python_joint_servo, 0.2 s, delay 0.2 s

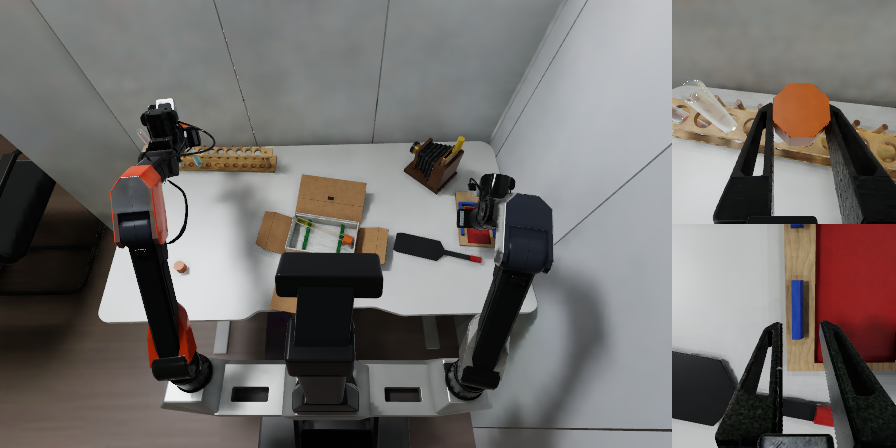R joints -15 115 -58 4 7 -6, 398 -387 71, 43 -2 -90, -5 -100 0, 19. L joints 7 129 -99 -6 2 -1, 602 416 203, 86 18 -48, 19 -98 -3, 28. Camera -114 -35 986, 48 2 -88, 2 -100 -1
right.servo_j([-0.253, 2.002, -1.018, 0.070, 0.130, -0.104])
right.gripper.move(0.019)
left.servo_j([0.122, 2.251, -1.725, -0.096, 0.038, -0.020])
left.gripper.move(0.028)

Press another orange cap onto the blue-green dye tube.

right.gripper.move(0.020)
left.servo_j([0.149, 2.282, -1.776, -0.083, 0.016, -0.013])
left.gripper.move(0.000)
